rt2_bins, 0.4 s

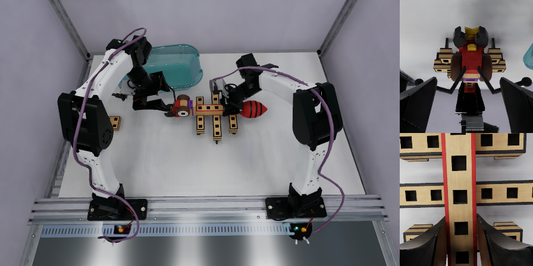R 365 -77 77, -1 68 -73, 100 1 -1, 31. L 358 142 164, 0 -25 -97, 100 1 -1, 85. Camera -165 17 872, 48 0 -88, -1 -100 -1

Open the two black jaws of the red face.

0 128 128 128 128 128 128 204 128 123 128 128 129 128 1
